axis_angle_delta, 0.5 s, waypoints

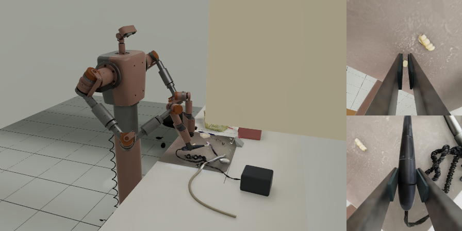R 470 -93 55, 32 25 -91, 60 -80 0, 28. L 417 63 36, 1 1 -100, 57 -82 0, 7. Camera 941 -1680 859, -32 88 -34, 94 34 0

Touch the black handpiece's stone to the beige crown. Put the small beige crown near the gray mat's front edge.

right position: -0.3 0.7 -2.5; rotation: -0.64 0.77 0.00 3.9; gripper: 0.0
left position: 0.0 0.1 -1.5; rotation: 0.57 0.26 -0.78 0.3; gripper: 0.0
